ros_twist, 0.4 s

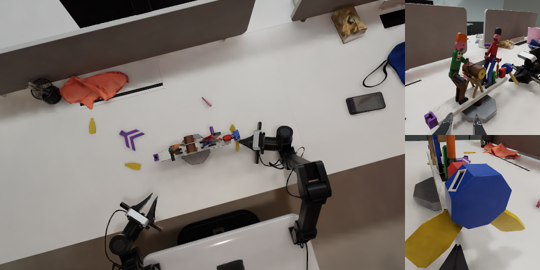R 419 -171 45, 35 92 -17, 93 -35 1, 0. L 285 204 209, 69 -72 -3, -72 -69 1, 19. Camera 277 27 1353, 16 -4 -99, -26 -97 0

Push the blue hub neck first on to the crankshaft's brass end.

right_twist: {linear: {x: 0.028, y: -0.037, z: 0.073}, angular: {x: 0.00, y: -0.01, z: 0.00}}
right_gripper: {position: 0.000}
left_twist: {linear: {x: 0.000, y: 0.000, z: 0.000}, angular: {x: 0.00, y: 0.00, z: 0.00}}
left_gripper: {position: 0.020}
